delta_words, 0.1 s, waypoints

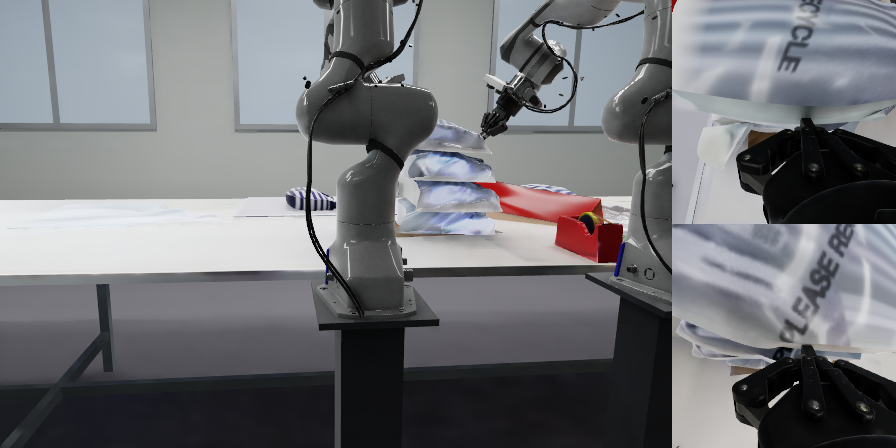R 458 37 1635, -58 80 17, -15 -32 94, 0. L 199 37 1604, 56 83 8, 17 -1 -99, 0. Camera 323, 0 19 98, 100 0 0

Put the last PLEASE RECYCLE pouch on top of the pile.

R left 10 up 1 near 1 tipnear 1 ccw 2 tipleft 2 L right 8 down 1 away 2 tipaway 1 tipright 1
